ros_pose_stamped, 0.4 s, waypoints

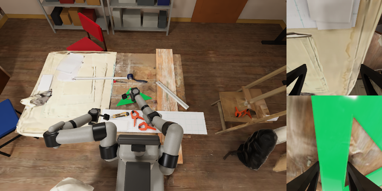R 541 73 14, -1 0 -100, 96 27 -1, 43. L 290 372 118, 0 26 -96, -100 2 0, 90. Camera -192 -17 1304, 52 1 -86, 3 -100 1
right_pose: {position: {x: 0.5410, y: 0.0728, z: 0.0141}, orientation: {x: -0.603, y: -0.798, z: 0.003, w: 0.005}}
right_gripper: {position: 0.0433}
left_pose: {position: {x: 0.2902, y: 0.3716, z: 0.1178}, orientation: {x: -0.692, y: 0.709, z: 0.094, w: 0.094}}
left_gripper: {position: 0.0895}

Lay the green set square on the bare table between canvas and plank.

right_pose: {position: {x: 0.5416, y: 0.0709, z: 0.0120}, orientation: {x: -0.601, y: -0.799, z: 0.000, w: 0.001}}
right_gripper: {position: 0.0000}
left_pose: {position: {x: 0.2902, y: 0.3717, z: 0.1179}, orientation: {x: -0.692, y: 0.709, z: 0.094, w: 0.094}}
left_gripper: {position: 0.0900}
